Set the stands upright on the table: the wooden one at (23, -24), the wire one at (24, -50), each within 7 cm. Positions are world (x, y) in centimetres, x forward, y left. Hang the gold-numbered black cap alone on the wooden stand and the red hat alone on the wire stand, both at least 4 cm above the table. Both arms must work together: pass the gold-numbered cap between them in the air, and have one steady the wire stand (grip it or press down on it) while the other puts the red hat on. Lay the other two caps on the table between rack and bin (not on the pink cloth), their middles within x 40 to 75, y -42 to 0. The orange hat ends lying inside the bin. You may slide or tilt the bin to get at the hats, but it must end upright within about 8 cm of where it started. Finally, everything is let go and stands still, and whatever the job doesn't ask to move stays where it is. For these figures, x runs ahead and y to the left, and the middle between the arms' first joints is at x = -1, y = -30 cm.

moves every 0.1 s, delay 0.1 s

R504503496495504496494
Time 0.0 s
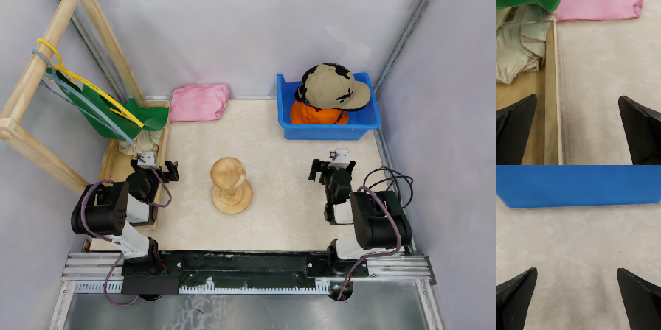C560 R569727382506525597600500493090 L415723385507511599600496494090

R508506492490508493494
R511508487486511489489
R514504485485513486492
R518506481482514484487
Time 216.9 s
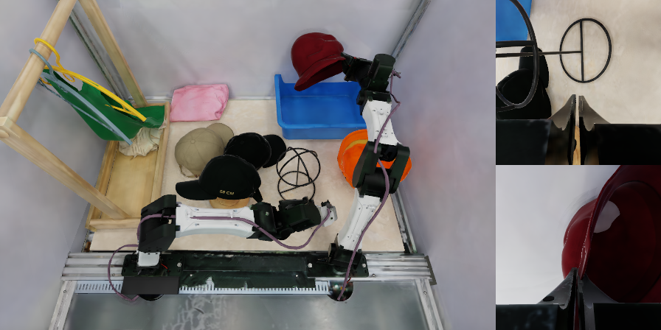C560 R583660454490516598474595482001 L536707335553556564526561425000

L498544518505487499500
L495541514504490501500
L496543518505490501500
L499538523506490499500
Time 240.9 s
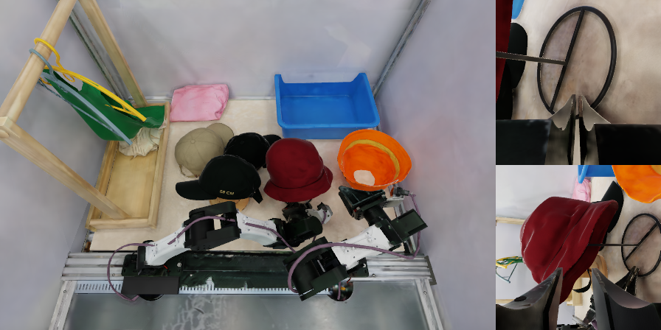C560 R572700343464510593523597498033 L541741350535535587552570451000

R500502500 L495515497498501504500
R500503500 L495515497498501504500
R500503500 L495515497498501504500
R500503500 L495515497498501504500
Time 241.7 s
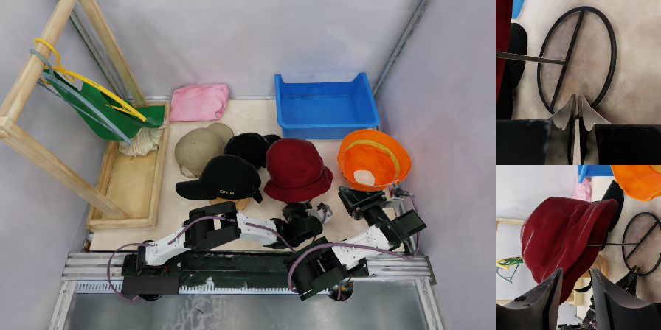C560 R572700343464510593522598498033 L541741350535535587552570451000

R509502503495505495500 L496509498499501503500
R517503505490509491500 L497503499499500502500
R525502505486514487505 L499497499499500501500
R530500505484517484505 L500491500500500500500
R532500502483518483506 L500488500502502505500
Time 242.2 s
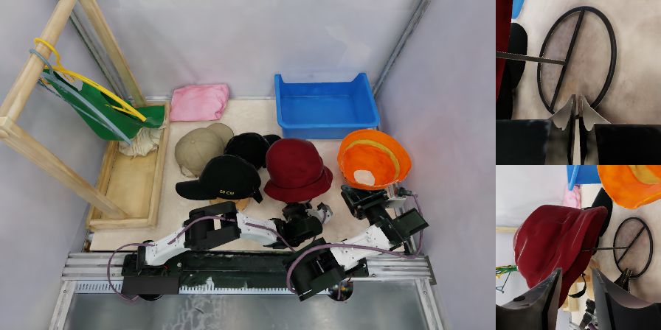C560 R576701344471518594528596490035 L541741350535535587552570451000

R532503500482519483500 L500484500504505510500
R534503499482520484500 L500481500506507515500
R536504498482520484500 L501477500508508519500
R538503498482521484500 L501477501507506514500
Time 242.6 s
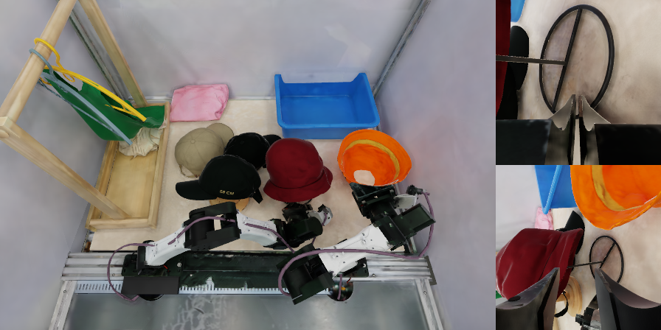C560 R584700345491534594540587472039 L540742350535536586544575451000

R540502499482521484500 L503477502505504509500
R544501500482521484505 L504477503504502503500
R548500501483522483505 L505477504503501500500
R553499503483523482505 L505476504503500499500
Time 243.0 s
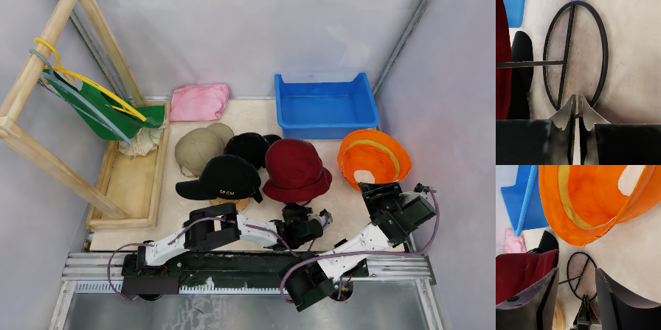C560 R592703346510549587545576453042 L539742349535538586533581451000

R557498506483523481500 L505476504503500498500
R557495508485522480500 L506477504503500497500
R555492508487520480500 L507477504502500496500
R549489507490519481500 L508478504502499494500
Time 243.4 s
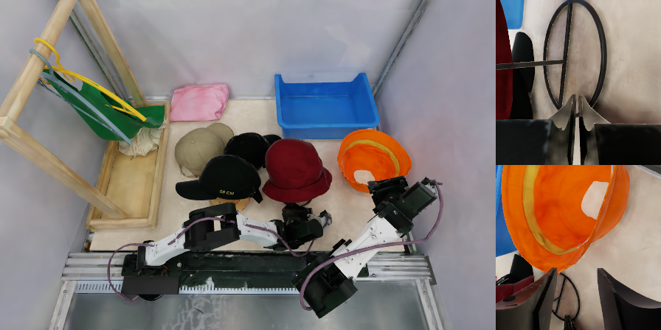C560 R601706347525560576544562436045 L539742349535539585529582450000

R539486505494515484500 L508478504502499493500
R534482505497513485500 L509479504502499493500
R531482506498511486500 L508481503502499493500
R529483507498510487500 L507486503502499494500
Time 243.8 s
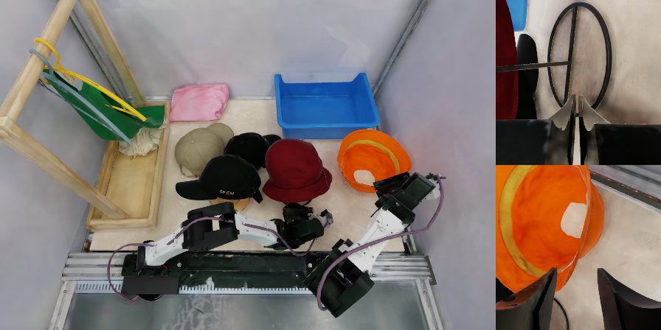C560 R609709349539565565542550425045 L539740349535540585528582450000

R526484508498509488500 L504493502502499496500
R526483508499509488500 L501499502
R525482508499508489500
R525482508499508489500 L498502501
